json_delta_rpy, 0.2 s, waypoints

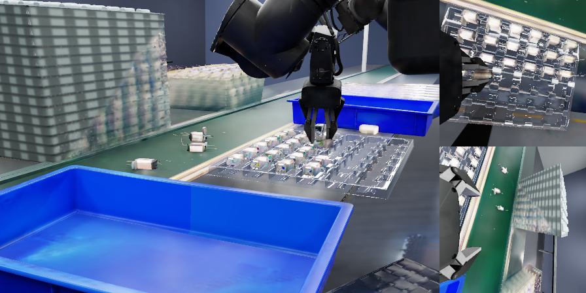R 361 -330 214, 79 21 -57, 25 -97 0, 107. L 170 -35 64, 4 -22 -97, -98 -19 0, 25. Camera -95 973 264, 44 -87 -21, -89 -45 0

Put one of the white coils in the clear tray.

{"left": {"position": {"x": -4.7, "y": -48.2, "z": -9.4}, "rotation": {"roll": 0.4, "pitch": -0.4, "yaw": -8.7}, "grip": 0.00}}
